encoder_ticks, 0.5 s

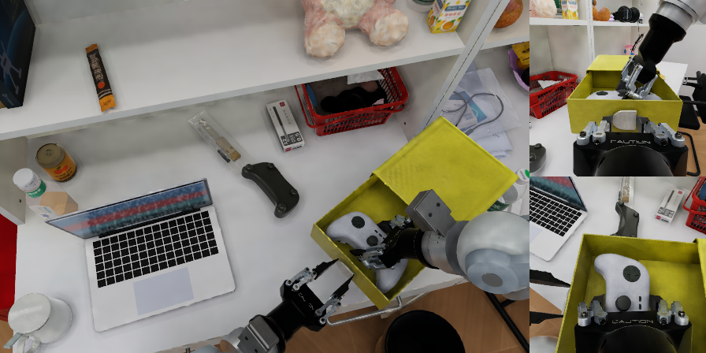R joints 74 46 -139 133 118 -7 18, 388 -163 162, 41 28 -87, 56 -83 -1, 65. L joints 35 -36 48 -130 -45 10 -14, 334 -99 193, 46 -84 -30, -88 -48 0, 37. Camera 175 73 922, 45 -10 -89, -21 -98 0
2894,2572,471,3563,3388,1969,2255,65,2445,1641,2591,569,1539,2164,1888,37

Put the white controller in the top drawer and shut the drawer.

2896,2565,478,3563,3386,1963,2261,76,2445,1641,2591,569,1539,2164,1888,0
